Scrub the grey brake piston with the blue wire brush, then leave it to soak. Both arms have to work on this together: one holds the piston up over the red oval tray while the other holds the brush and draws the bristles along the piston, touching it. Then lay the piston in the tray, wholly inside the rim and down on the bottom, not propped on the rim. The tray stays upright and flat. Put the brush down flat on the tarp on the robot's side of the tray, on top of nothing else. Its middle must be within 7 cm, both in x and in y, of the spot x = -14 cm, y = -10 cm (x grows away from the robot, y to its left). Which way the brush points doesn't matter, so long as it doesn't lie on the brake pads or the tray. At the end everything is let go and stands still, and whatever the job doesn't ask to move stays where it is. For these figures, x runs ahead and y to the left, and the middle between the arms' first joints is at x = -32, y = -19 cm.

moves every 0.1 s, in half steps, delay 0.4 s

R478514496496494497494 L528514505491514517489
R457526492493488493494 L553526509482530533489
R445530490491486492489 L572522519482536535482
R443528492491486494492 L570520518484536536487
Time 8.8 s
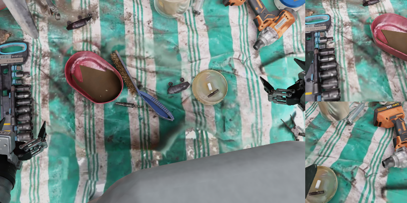C579 R584740314462558573589499546102e633652184 L425741280507556582600499492102e437657141

R444528492491486494489 L572522519482536535482
R444528492491486492493 L570522518482536535488
R444528492491486492489 L572520521484538536482
R443526492491484492492 L570524518481538537487
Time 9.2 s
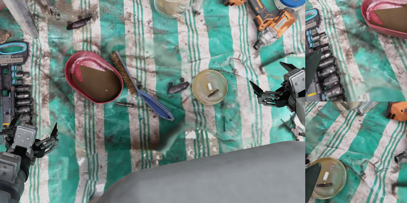C579 R575746311459564565584498554091e634655188 L435748281507570571592522469082e428658147

R444528492491484492489 L572528519482536535480
R444528492491486492493 L573530521482536535486
R446530493491486492489 L574544517477534537482e657622531
R446530493491486494492 L573552521474538544488e623608564
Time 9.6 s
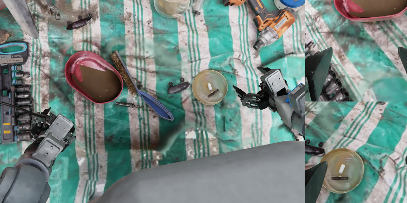C579 R564752309457571556578497563079e635660195 L447754284502582558572539442061e422666158

R446530493491486494489 L581562524474540546487e587592592
R447532491491486492493 L586568529474542544493e562578608
R443530490491486492490e492532557 L584578531477540541490e556564609
R443530490489486492493e491530561 L574584529479538539492
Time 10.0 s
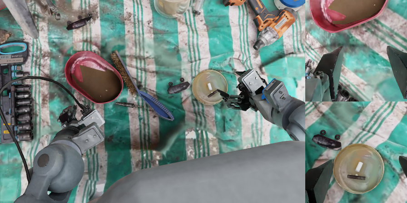C579 R553758307456577547571498570067e634666203 L458760287494588548545545423040e435682168

R454528494491486492491 L559580521480532533490
R460524495493488495494 L550570519483528529494e575526560
R470518495494492497494 L532550514488520522494e574516531
R478512498 L526540503490510512500
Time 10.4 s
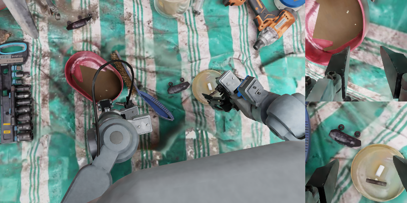C579 R542765305457582537564499577056e632673213 L473774293477590537508539408028e449696186

R490506498 L506520503495504507500
R496502497e505498515 L504506503
Re507496516
hold
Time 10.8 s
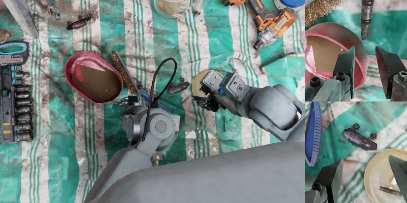C579 R536768304457585531559500581049e630676219 L481785296468589533488530405020e459700196

hold
hold
hold
L495512503500504500500
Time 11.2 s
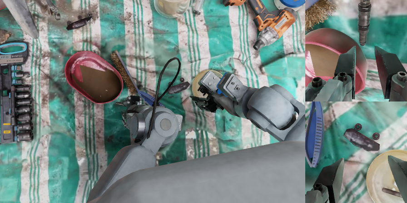C579 R536769304457585531559500581049e630676221 L481785296467589532487530405020e460701198

L491522507
L485526505500504500500
L485522505
L487518504
L491514505e510502502
L491514505e510502502
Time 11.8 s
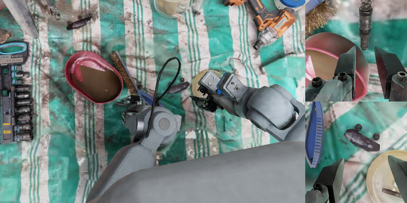C579 R536769304457585531559500581049e630676221 L481789298469589533485530406020e460701198

L493514503500498500493
L494516499498498500493
L496510501498500500495
L495504503500500500485
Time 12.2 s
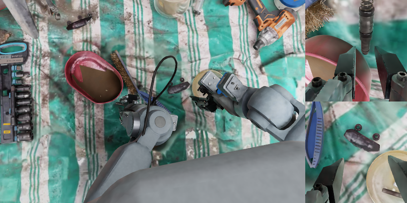C579 R536769304457585531559500581049e630676221 L479791299469589534484530406020e460701199

L498502502500500500486
L498500500500498500492
L498500500500498500492
L498500500500500500492
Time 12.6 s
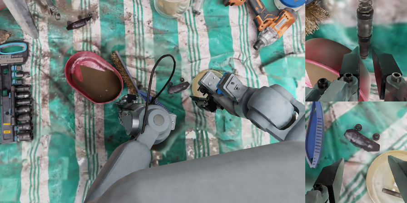C579 R536769304457585531559500581049e630676221 L479793299469589533484529406008e461701199

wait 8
L510468490
L522434479
R468516496 L515412495509500495492
R437530491500498500500e464536522 L496406511516502493492
R420538482e455542525 L455422539522502490492
R425540485 L433442559529502487492e450482459
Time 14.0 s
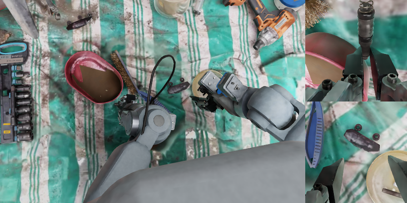C579 R536769304457585531559500581049e629678222 L479787297468589532484528405008e459700197

R425542485498498500500 L411468566531502487492e452480461
R425542485 L410488559529502487492
R439542487 L412500552524500490492
R449540487 L425504544519500493492
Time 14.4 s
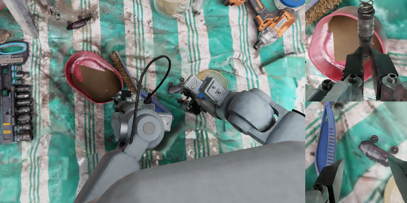C579 R522775302456584531558500581049e622684224 L473772305475585547485544412008e451698191

R467532492e475514518 L448508530513500496492
R477522494e486508520 L460508517509500497492
R490512496 L483506507
R496506497 L490506496
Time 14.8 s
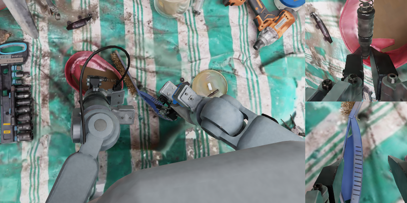C579 R509782300456585530557500582049e612690226 L457770317484576563488562422008e443695186

L501504496
L501504496
L501504496
L501504496
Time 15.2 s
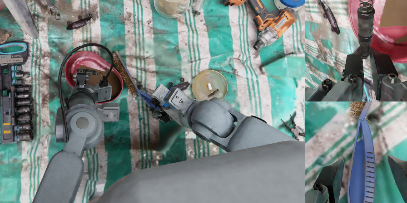C579 R506785299456585530557500582049e610692228 L452770320485574566489565425008e441694186

L500504498
L500502498
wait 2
R498514500
R498524500
R501528496500502498500
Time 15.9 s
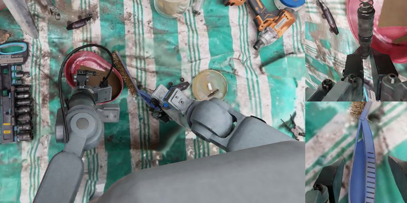C579 R506785299456585530557500582049e609692228 L452771319485574566489565425008e441694186

R502522498
R500514498
R502516498498502500500
R500514498e503500517
R502516500e505498519
